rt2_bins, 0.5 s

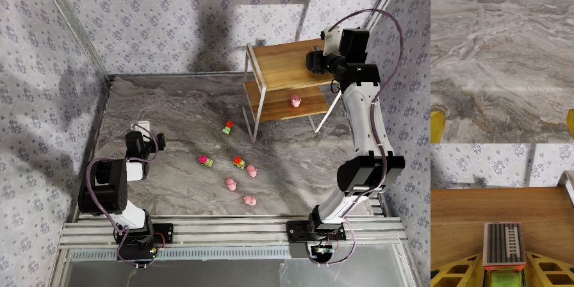R 492 -293 352, 84 14 -52, 16 -99 -1, 30. L 381 325 61, 87 4 -49, 4 -100 -2, 93. Camera -149 33 951, 48 1 -88, -1 -100 -2

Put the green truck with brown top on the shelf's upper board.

0 129 127 127 128 130 127 119 128 128 128 128 128 128 0
